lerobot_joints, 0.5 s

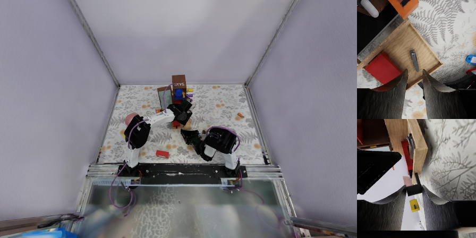R joints 58 114 19 77 33 102, 260 -13 39, 88 39 -27, -25 -9 -96, 33. L joints -45 115 87 -32 -3 -9, 334 -19 63, 41 -31 -86, -58 -81 1, 28. Camera -173 -1 957, 51 2 -86, 1 -100 -2
{"right_j1.pos": 57.6, "right_j2.pos": 114.3, "right_j3.pos": 18.5, "right_j4.pos": 76.7, "right_j5.pos": 32.5, "right_j6.pos": 101.8, "right_grip.pos": 37, "left_j1.pos": -44.9, "left_j2.pos": 114.7, "left_j3.pos": 86.6, "left_j4.pos": -31.6, "left_j5.pos": -3.1, "left_j6.pos": -8.8, "left_grip.pos": 31}

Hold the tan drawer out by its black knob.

{"right_j1.pos": 57.8, "right_j2.pos": 114.0, "right_j3.pos": 18.7, "right_j4.pos": 75.5, "right_j5.pos": 32.5, "right_j6.pos": 101.5, "right_grip.pos": 0, "left_j1.pos": -45.1, "left_j2.pos": 117.3, "left_j3.pos": 87.7, "left_j4.pos": -30.9, "left_j5.pos": -4.3, "left_j6.pos": -10.0, "left_grip.pos": 32}
